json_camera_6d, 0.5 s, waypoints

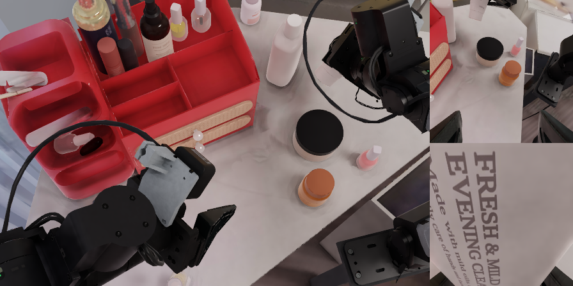R 215 -145 794, -7 -36 93, 83 51 25, 54. L -8 65 597, 67 -29 68, 70 56 -45, 60. Camera 829, 0 -35 -94
{"right": {"position": [0.215, -0.145, 0.794], "rotation": [0.561, -0.785, -0.262, 0.825, 0.506, 0.252], "gripper": 0.054}, "left": {"position": [-0.008, 0.065, 0.597], "rotation": [0.252, -0.779, -0.574, 0.695, 0.558, -0.453], "gripper": 0.060}}

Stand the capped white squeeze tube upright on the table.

{"right": {"position": [0.278, -0.169, 0.834], "rotation": [0.362, -0.692, -0.625, 0.860, 0.507, -0.064], "gripper": 0.013}, "left": {"position": [-0.009, 0.066, 0.600], "rotation": [0.258, -0.781, -0.568, 0.695, 0.559, -0.452], "gripper": 0.060}}
